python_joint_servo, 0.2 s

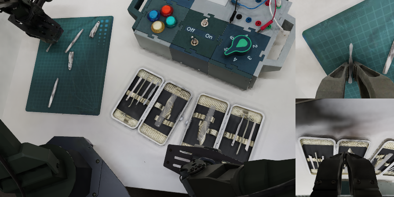R joints 90 16 44 -34 36 -47, 66 -1 51, 30 0 -95, 22 97 7, 0. L joints 20 33 17 -2 37 47, 386 434 15, 3 1 -100, -43 -90 -2, 4. Camera -4 -1 712, 28 19 -94, 5 -98 -18
right.servo_j([1.564, 0.277, 0.761, -0.601, 0.624, -0.828])
right.gripper.move(0.000)
left.servo_j([0.358, 0.569, 0.304, -0.027, 0.648, 0.817])
left.gripper.move(0.004)

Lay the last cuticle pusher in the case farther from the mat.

left.servo_j([0.356, 0.570, 0.308, -0.022, 0.654, 0.812])
left.gripper.move(0.000)
